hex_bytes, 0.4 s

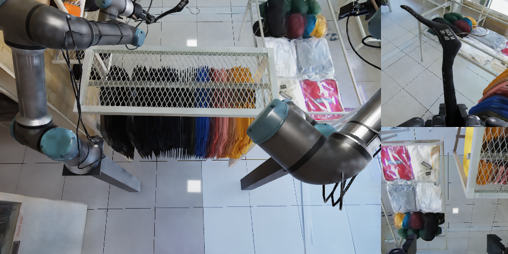R 557 646 642, 0 88 47, -100 0 1, 87. L -188 986 963, 55 75 37, 63 -8 -77, 18. Camera 1338, 0 94 35, 100 0 0

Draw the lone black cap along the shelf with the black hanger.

8008008008008008000047DE3B2934A3580555DFF7
